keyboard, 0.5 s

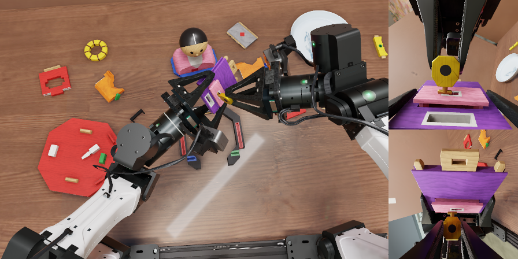R 60 541 251, -93 37 10, 35 92 -16, 21. L 31 562 277, 76 -18 62, 37 91 -18, 80. Camera 850, -2 94 33, 100 2 0

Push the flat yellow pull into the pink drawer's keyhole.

R> x21 L> x40
